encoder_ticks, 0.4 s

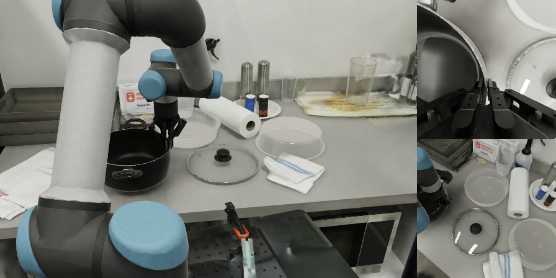R joints -191 -54 95 -131 -90 -30, 659 8 104, 0 0 -100, 33 -94 0, 7. Camera -483 -68 734, 88 -4 -47, -5 -100 0
-125,1435,3129,558,1023,1704,7

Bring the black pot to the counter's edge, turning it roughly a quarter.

-125,1447,3134,541,1023,1705,45
